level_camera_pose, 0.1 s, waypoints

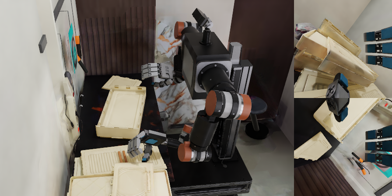R 16 1132 1878, -76 55 34, 60 80 5, 68, tips -100 -55 142, -119 -139 144, -91 -156 141, -64 -171 138. L -30 1207 1187, -9 39 -92, -46 -83 -31, 70, tips -101 57 140, -116 143 143, -88 158 142, -57 166 137. Camera 1322, 0 56 83, 100 0 0
R504783719424555534560580505068t500500500i500500500m500500500r500500500 L492802547491539408454417469070t500500500i500500500m500500500r500500500

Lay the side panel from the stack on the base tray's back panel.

R504783720424555533560580505071i501501500m501501500r501501500 L492802544491539408454416469060t500503499i507489498m507488498r506488496
